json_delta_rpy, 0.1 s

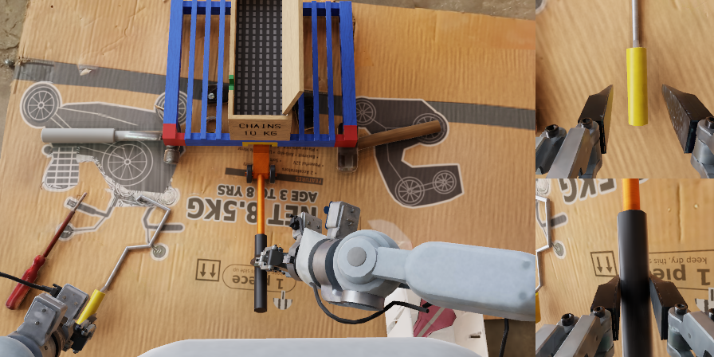R 242 24 85, 10 51 -85, -19 -83 -52, 23. L 165 328 86, 32 -8 -94, -47 -88 -8, 40. Camera 107 12 1219, 25 0 -97, -1 -100 0

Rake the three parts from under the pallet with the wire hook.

{"right": {"grip": 0.00}, "left": {"position": {"x": -0.8, "y": -0.5, "z": -1.2}}}
